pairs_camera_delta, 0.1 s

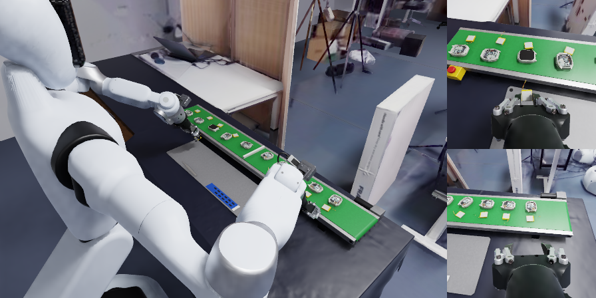R 268 197 980, 43 39 81, 71 41 -57, 66. L -124 -57 1445, 34 41 85, 79 37 -50, 24. Camera 854, 1 -82 -58

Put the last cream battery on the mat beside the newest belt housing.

R: position x=+0 y=+0 z=+0 rotation rx=+0.0 ry=-0.1 rz=+0.0 grip=+1 | L: position x=+37 y=-10 z=-38 rotation rx=+0.0 ry=+3.5 rz=+2.0 grip=-15
